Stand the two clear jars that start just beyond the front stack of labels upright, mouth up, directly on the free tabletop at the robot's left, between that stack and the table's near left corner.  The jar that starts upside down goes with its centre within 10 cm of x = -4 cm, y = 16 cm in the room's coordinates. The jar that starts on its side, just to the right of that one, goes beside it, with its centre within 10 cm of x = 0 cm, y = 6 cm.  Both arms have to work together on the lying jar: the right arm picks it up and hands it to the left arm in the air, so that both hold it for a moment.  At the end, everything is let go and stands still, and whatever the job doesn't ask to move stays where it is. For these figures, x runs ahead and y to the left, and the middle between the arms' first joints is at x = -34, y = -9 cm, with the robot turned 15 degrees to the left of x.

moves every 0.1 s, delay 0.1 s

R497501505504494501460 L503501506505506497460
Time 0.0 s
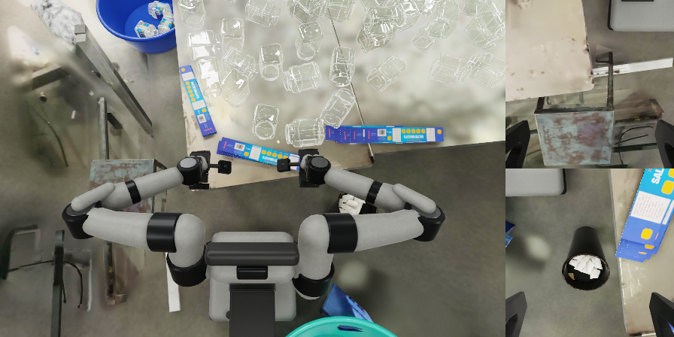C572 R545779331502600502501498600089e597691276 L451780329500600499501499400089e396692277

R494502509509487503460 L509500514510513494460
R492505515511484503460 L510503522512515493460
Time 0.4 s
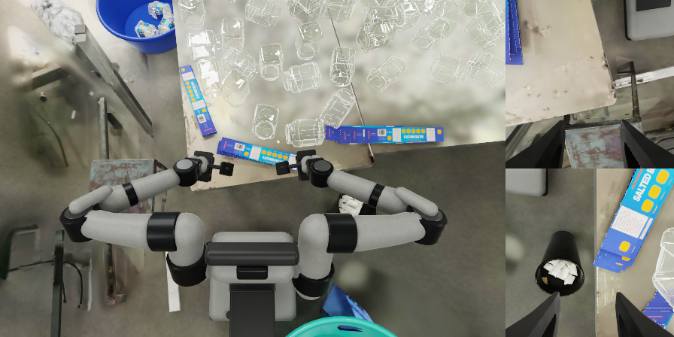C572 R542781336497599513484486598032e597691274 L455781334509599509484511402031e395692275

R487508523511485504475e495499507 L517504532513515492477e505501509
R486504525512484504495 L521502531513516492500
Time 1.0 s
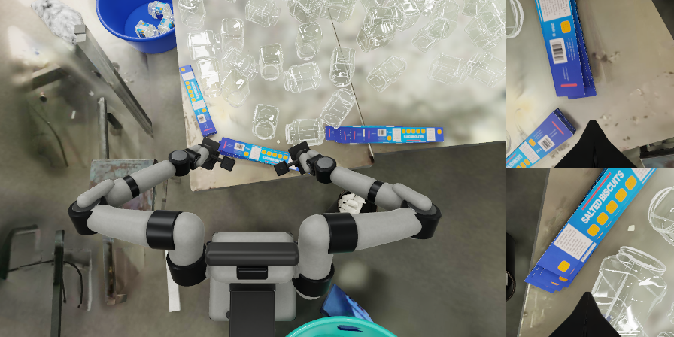C572 R536786349483593532456464582000e596694277 L464786352529592527458538417000e397698280

R488507524511485504500 L523504529513516492500
R486507522511484504500 L524504529513516491500
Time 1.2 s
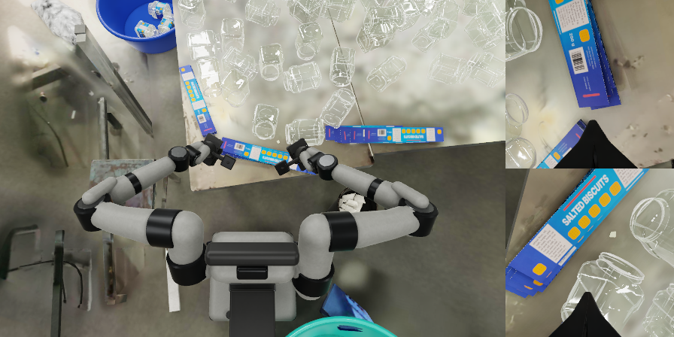C572 R534788354477590536448457574000e596696279 L467787358536588531451546426000e398702283

R487507523511484504500 L525506527512516491500
R487507523511484504500 L525506527511515491500
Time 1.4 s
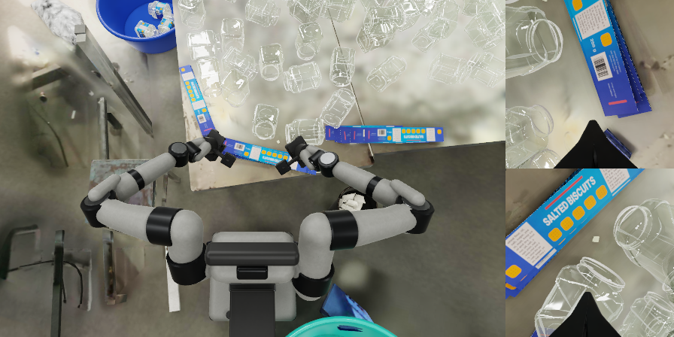C572 R532789359471587540441451564000e595699281 L471789364544583534446555436000e400706286

R487507523511484504500 L526505526512516491500
R486507523510484504500 L526505526512516491500
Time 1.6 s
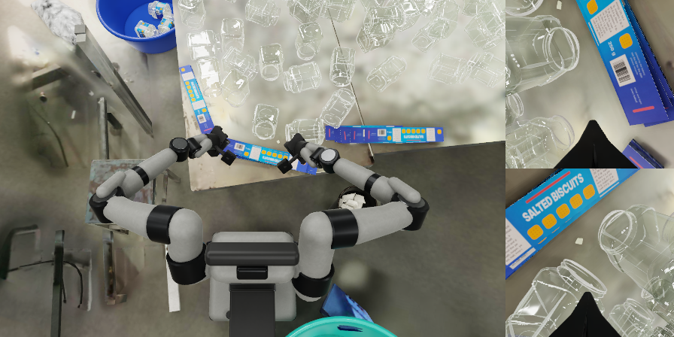C572 R531790362466584542436446555000e594701283 L474790368550579534443560444000e402710289

R486507521509486504500 L525505523511515491500
R489504514507491503500 L520501515507510494500
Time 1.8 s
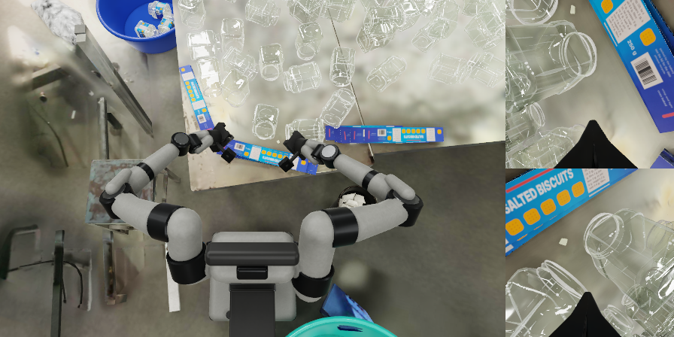C572 R529793368458579544431440541000e592706286 L478793374560572535441569458000e406717293

R490503510505492503500 L518500511505508495500
R492502511505492503500 L516499512506508494500
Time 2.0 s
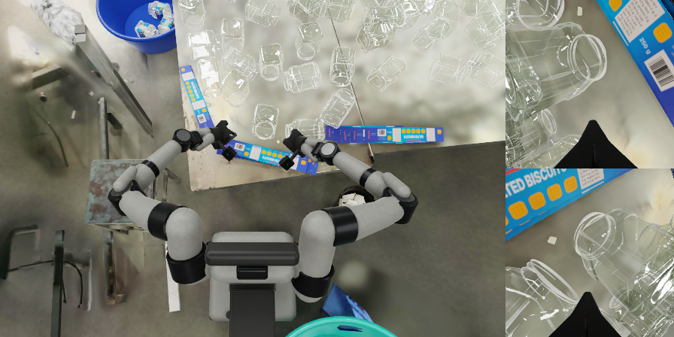C572 R528794370454577545430438535000e591708289 L481794377564570533440572465000e410721296

R494501513506493502500 L514499514506507494500
R492501509504493502500 L513500508505507496500
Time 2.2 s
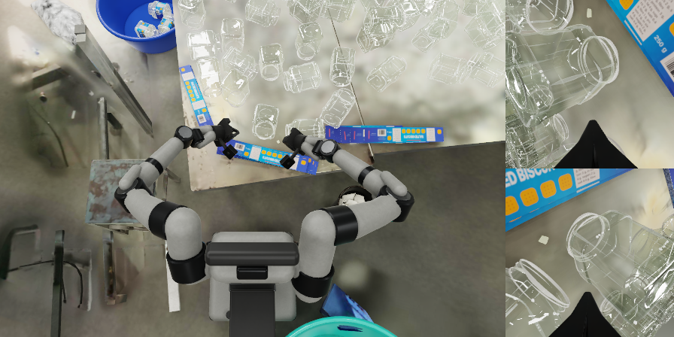C572 R527795373451575545429436529000e590710290 L483795380567566533441575471000e413723298

R492501506503495502500 L512498507504505496500
R494499506504495502500 L511496507504505495500
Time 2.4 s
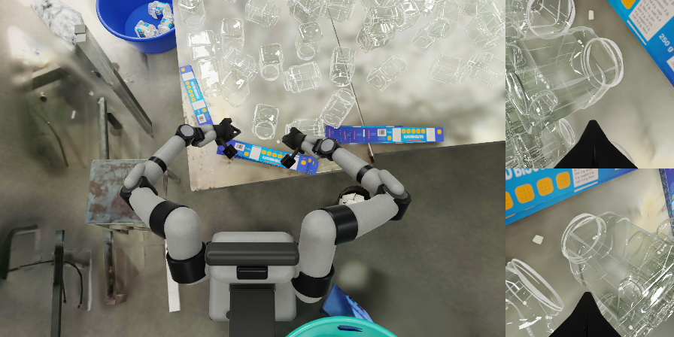C572 R526795374449573545428435524000e589712291 L484796381570564532441576475000e415725300

R495499505504494503500 L509497506505506496500
R497500505504494502500 L508497505505506496500
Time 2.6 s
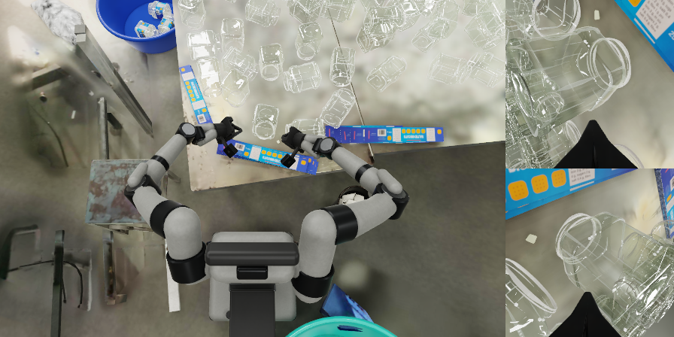C572 R525796375446572545428433520000e588713292 L486796382572562531441578479000e417727301

R495499505504495502500 L509496504504506495500
R494499504504495502500 L508496504504506496500
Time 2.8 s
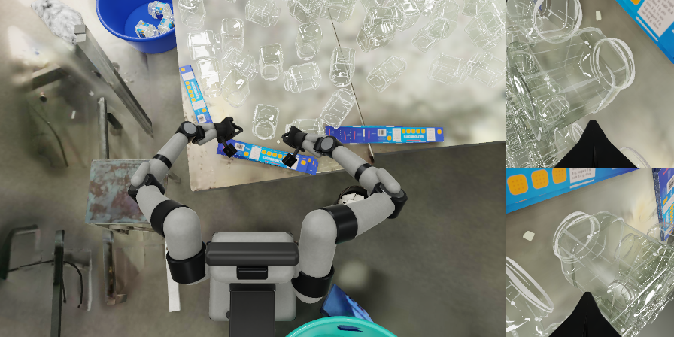C572 R526796376444570545428433515000e587714293 L486796383574560530442580484000e420728302

R495499505504494502500 L508497504504505496500
R497498503502496502500 L507496503502503496500
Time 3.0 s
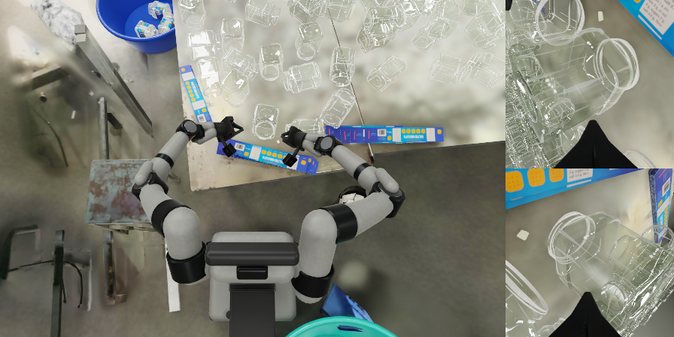C572 R525796377442568544428432511000e587715294 L487797384576558529442581488000e422729304

R497497502 L506495501501502497500
R496497501 L504495500
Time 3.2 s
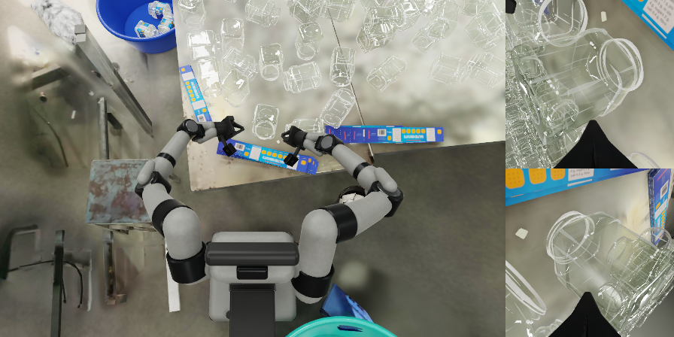C572 R525797377441568544428431509000e586715294 L488797384577557528443582489000e423729304

R496497501 L503494501
R497497501 L503495501
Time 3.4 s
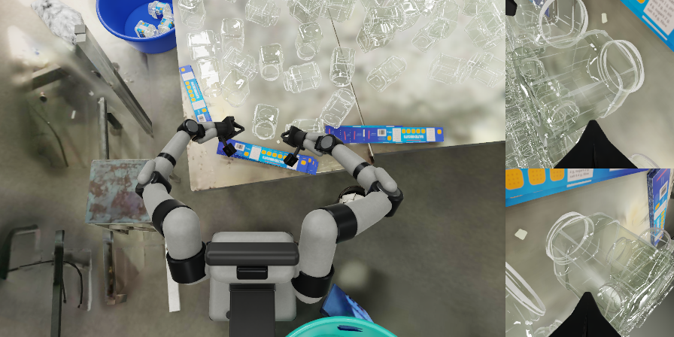C572 R525797377441568544428431509000e586715294 L488797384577557528443582490000e423730305

R497497501 L503495501
R498498501 L502496501
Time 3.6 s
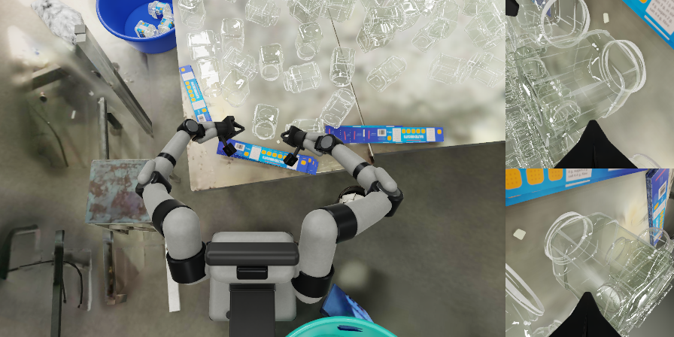C572 R525796377440567544428431509000e586715294 L488796384578556528444582490000e423730305

R498499500 L501497501
hold
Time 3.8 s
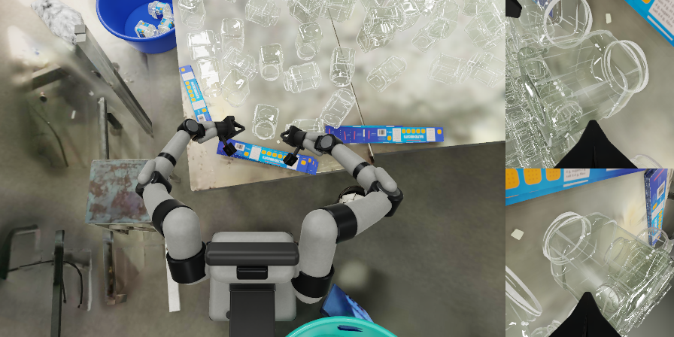C572 R524796377440567544428431509000e586716294 L488796384578556528444583490000e423730305

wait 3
R503504508504504499500 L500504509504495502500
R505507517509508498500 L500508517508491503500
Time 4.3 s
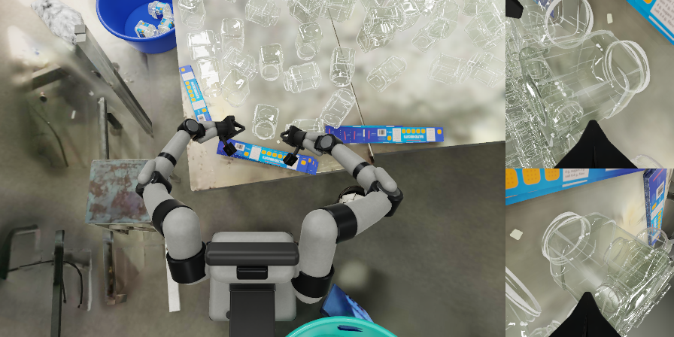C572 R524796378440567545429431509000e586716294 L488796385578555529445583491000e424730305

R504511522511509497500 L502511521509490504500
R501511523510508497500 L504515521508490505500
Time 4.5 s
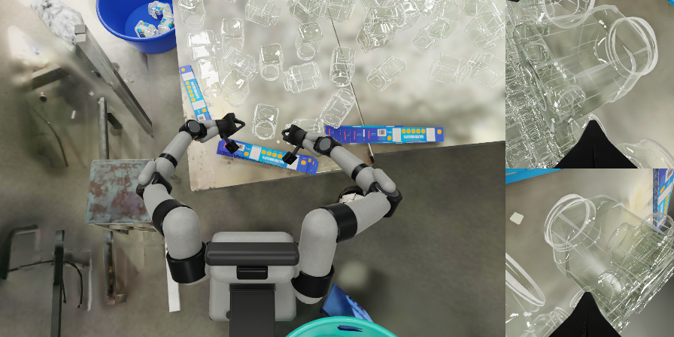C572 R526797381444565551428431508000e586717294 L488795389576554536445583492000e424730304

R500510528510509497500 L511514524508490504500
R500510532510509497500 L515513527508490504500e521519502
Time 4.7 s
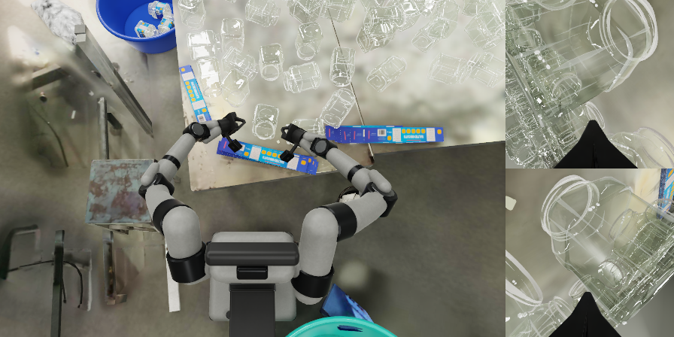C572 R526799387449561560427432507000e584721295 L489799394570554546442581494000e426733304

R493509520506505498500 L515510515505493503500e516516500
R486508508 L517509501501497500500
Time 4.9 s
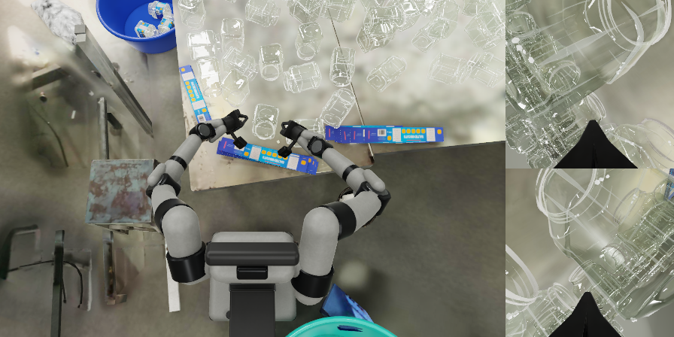C572 R526801393453558567426433506000e581725297 L492800400566553554440580495000e429736305

R485505503 L515508494
R488503504 L516504495
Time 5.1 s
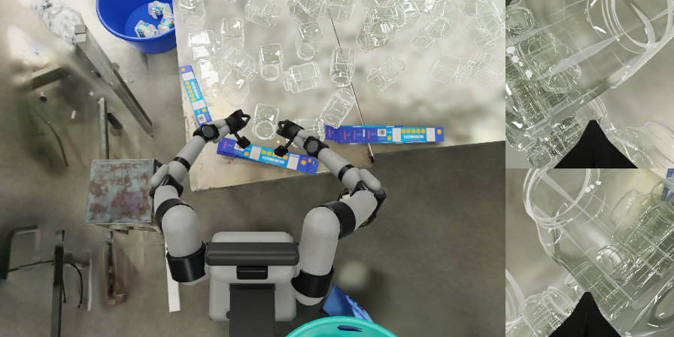C572 R522802394452557567427432506000e579727298 L494801400565552555440580494000e431738305

R491501503 L513504496
R491501502 L515502495
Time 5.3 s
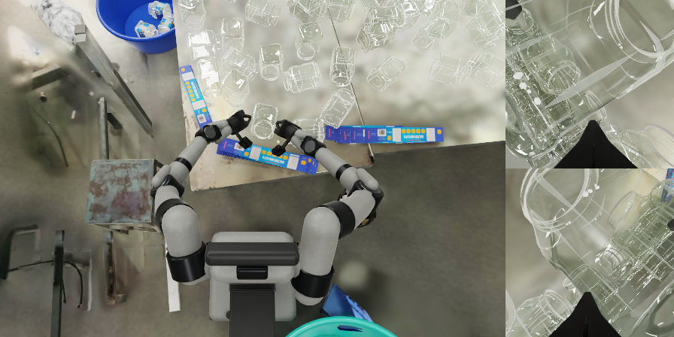C572 R521803394453557568427432506000e578727298 L495802400564553556440580494000e431738305

R492491502 L514493494
R492482501 L514484493
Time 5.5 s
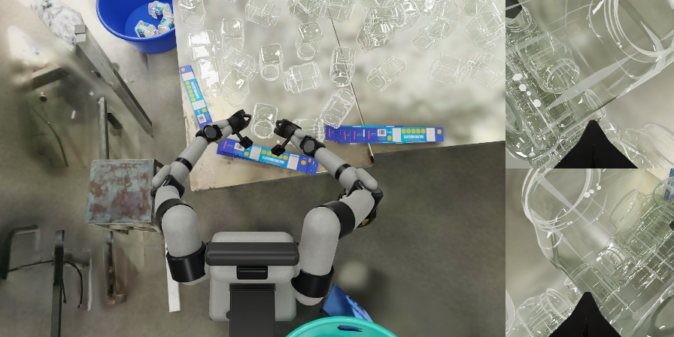C572 R521803395455557568426433507000e578727298 L495802401563553557439579493000e431738304

R490480499496499506500 L510483491493501494500
R487482499491499512500 L507488489486500490500
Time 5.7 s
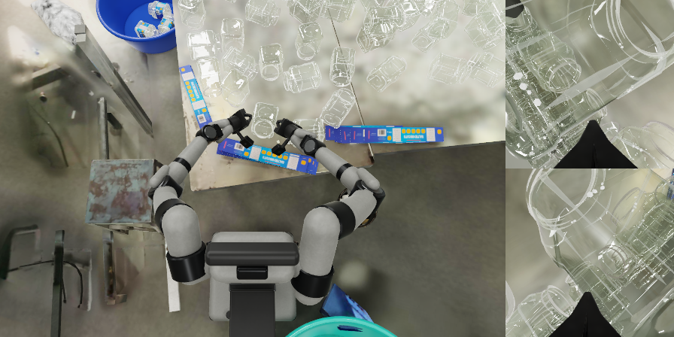C572 R521801395456558568425434508000e578726298 L496800400562554557439579493000e430738304

R485486498489498515500 L506490488484499488500
R485486498489498515500 L507490490484499487500
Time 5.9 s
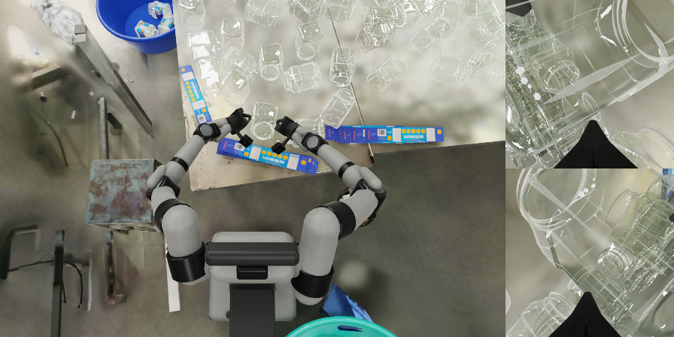C572 R521799394451560563432428515000e579725298 L495798399565555552446582481000e428737303

R483488498488498515500 L506490490484498487500
R481488497488498515500 L504492490484498488500
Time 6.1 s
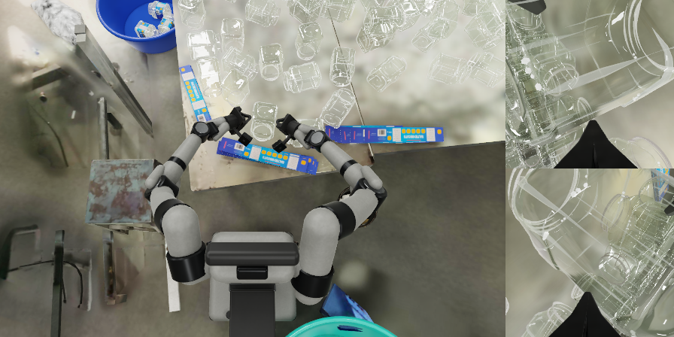C572 R520797394445560558439424521000e579725299 L494796398569554548454584471000e427737303

R480489497488499514500 L503493489484498488500
R480491496487499513500 L503494488484498488500
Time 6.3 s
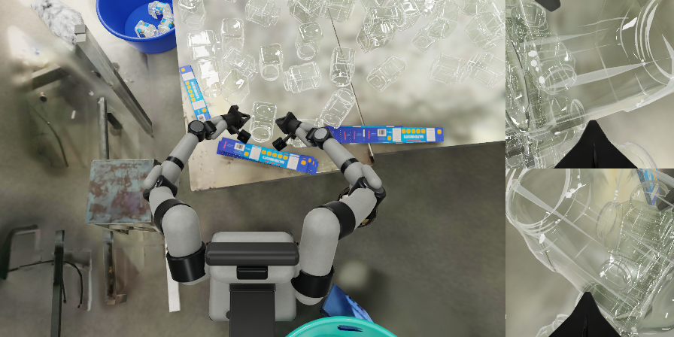C572 R519796393440560553446420528000e578725300 L493794397572553545462584461000e426737303

R478491495486499513500 L502497487484497488500
R478491494486499513500 L502499485483497488500
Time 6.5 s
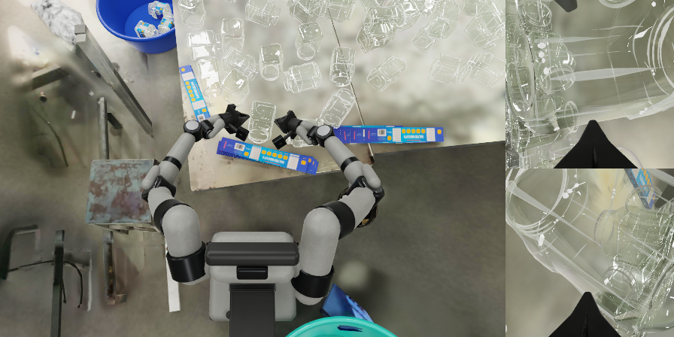C572 R518795393436559548453420537000e577725300 L492793396575552542470582451000e425736303

R477491493486499513500 L501499484483497488500
R477492493485500512500 L502497484484498488500
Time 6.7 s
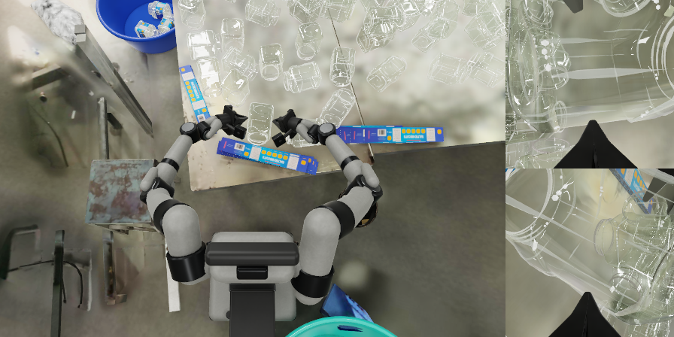C572 R517794392432559544459420543000e577725301 L491793395576551540477579443000e424737302

R477493492485500512500 L502496485484497488500
R476494491485499512500 L501497485484497488500
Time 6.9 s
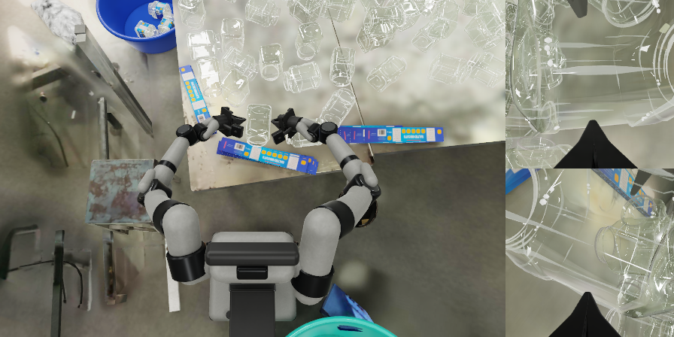C572 R515793391428558539467423555000e575726302 L489792393580548537488572432000e422737300

R475495490484499511500 L500498484483497488500
R474495489484500510500 L500500482483497489500
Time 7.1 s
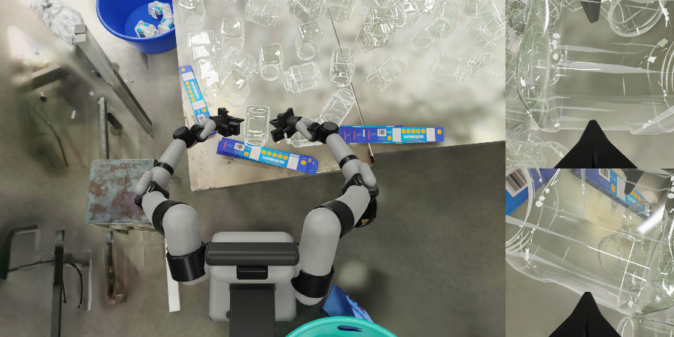C572 R513793390425557535472426561000e575727302 L487791392581546536495567426000e421737299

R473494488484500510500 L499502480483497489500
R473496487483500509500 L499503479482498489500
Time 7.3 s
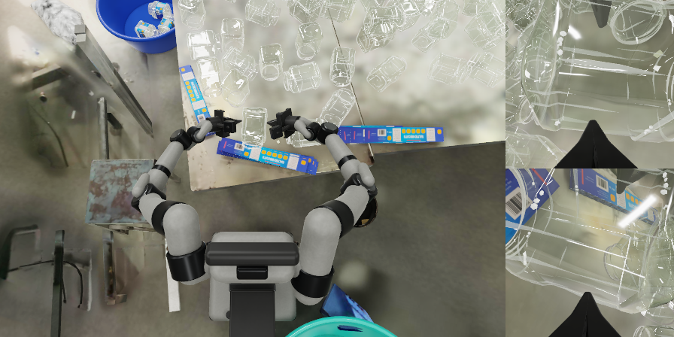C572 R511792389422555530479432570000e574727303 L485791390583543535503559419000e418737297

R471497485483500509500 L497504478482498490500
R471496485483501509500 L497503477482498490500
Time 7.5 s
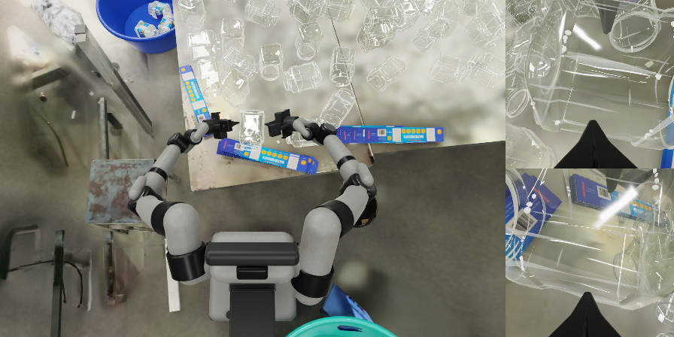C572 R508792387419554525486442580000e573728303 L482791387585540533513546412000e415737295

R470497484482501508500 L497503476482498490500
R471498482482500508500 L497504475482498489500
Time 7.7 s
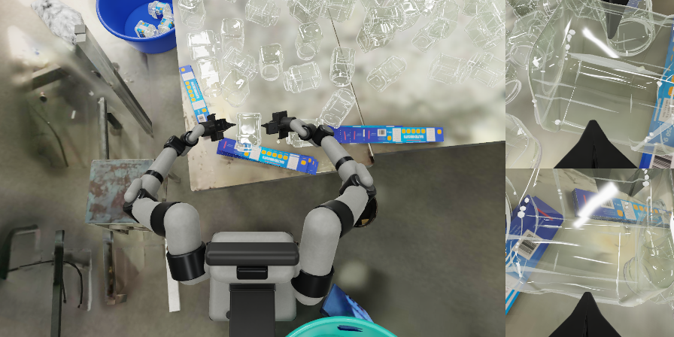C572 R505792386418552522490448585000e573728302 L479790386586538533518538409000e413736293

R471498481482500508500 L497504474481498489500
R469499480481501507500 L496505474481498490500
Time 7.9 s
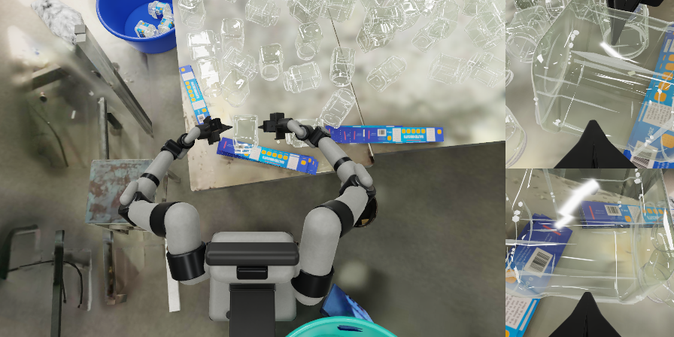C572 R501793383416551517496462592000e573729302 L475791382588535532526522406000e410735290

R468499480481501506500 L495505474481498491500
R469498480482501507500 L495505474481498490500
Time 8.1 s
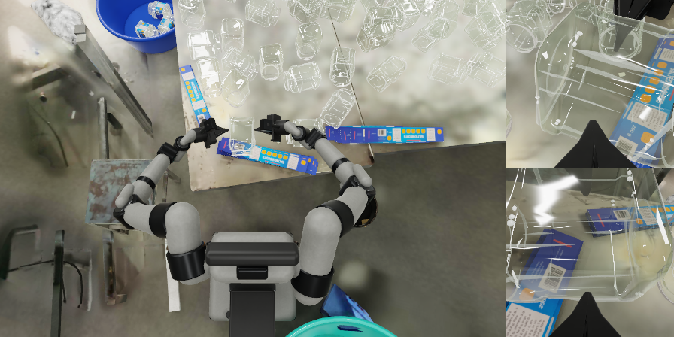C572 R498794381415550514500472596000e573729302 L473791380588534532530513405000e408734288

R468497480482501507500 L495506473481498490500
R466498478481501506500 L493507472480498491500
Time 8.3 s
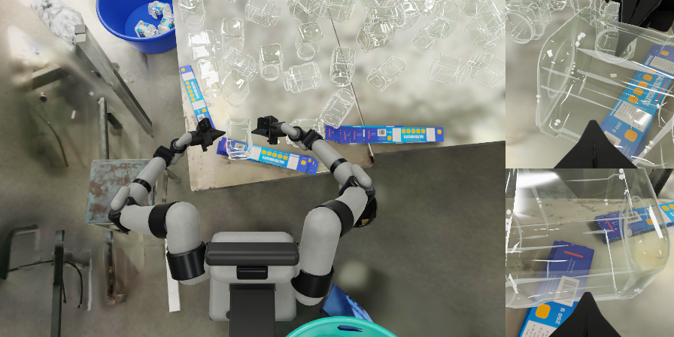C572 R494794378413548511505487599000e573730302 L468791376589532532535497406000e404732285

R466498477481501506500 L493507472480498492500
R466498478481501506500 L493505474480498491500
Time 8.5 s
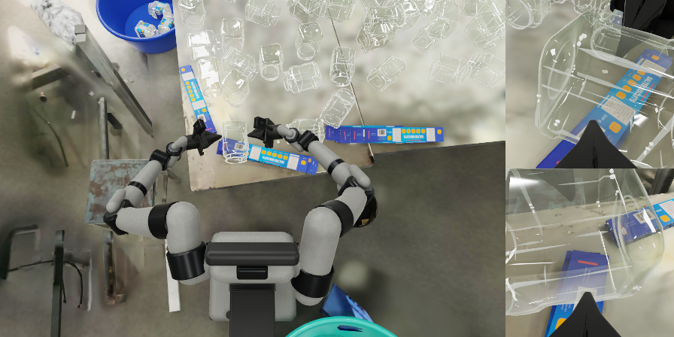C572 R490795375412547508509501600000e572730302 L465793373589531532538483409000e402730283

R466499478481502505500 L493505474480498491500
R466499477481502505500 L493506474480498492500
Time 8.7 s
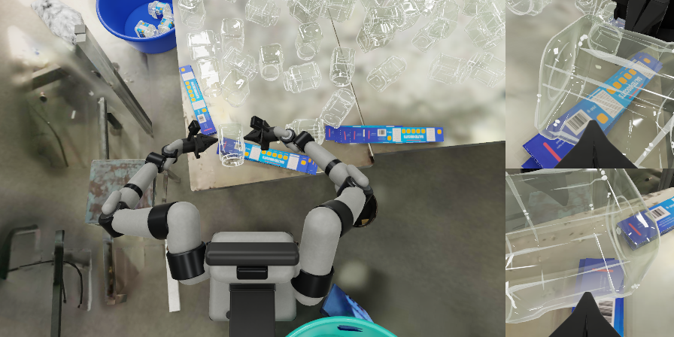C572 R486796372411546505513514598000e572731302 L461794370590531532541470414000e400728281

R467498478481503505500 L494506475481497492500
R468498480481503504500 L495505476481497492500
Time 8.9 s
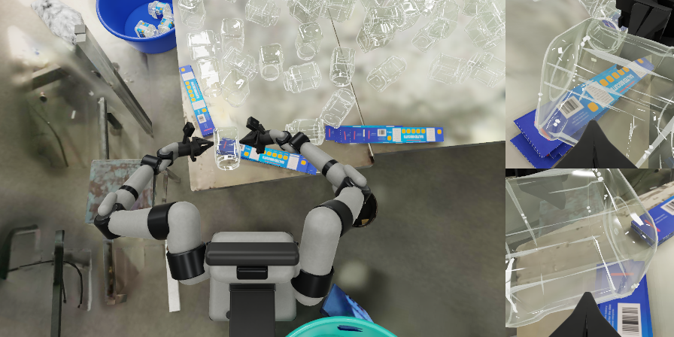C572 R482797369411545502516528595000e570732302 L457795367590531532543458420000e398726279

R469498480481503504500 L495506475480497492500
R469498481481504504500 L495505476480497493500
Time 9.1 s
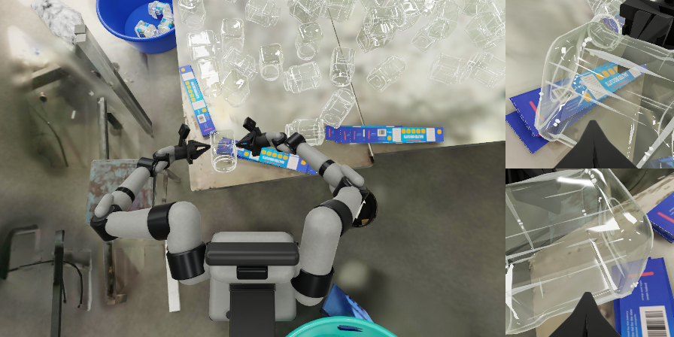C572 R479798366411545501519537591000e569733302 L454796364589532532544450426000e397724278

R471499481481504503500 L496504478480497493500
R471498483482505503500 L497503480480496493500
